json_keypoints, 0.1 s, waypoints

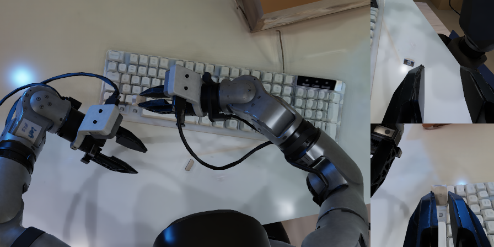R 298 60 96, 21 93 -32, 96 -26 -13, 12. L 200 91 113, -57 -74 -35, -82 47 33, 36. Camera 107 27 953, 16 -3 -99, -18 -98 0
{"right": {"points": [272.6, -50.9, 134.2, 282.1, 64.3, 98.2, 313.1, 55.9, 94.1]}, "left": {"points": [268.1, 180.3, 155.6, 177.2, 104.2, 122.2, 222.9, 78.0, 103.9]}}

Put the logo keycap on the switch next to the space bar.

{"right": {"points": [271.9, -31.9, 137.9, 283.3, 74.2, 81.5, 307.6, 67.1, 78.9]}, "left": {"points": [258.8, 191.3, 158.5, 168.4, 122.3, 110.1, 217.4, 93.0, 96.0]}}
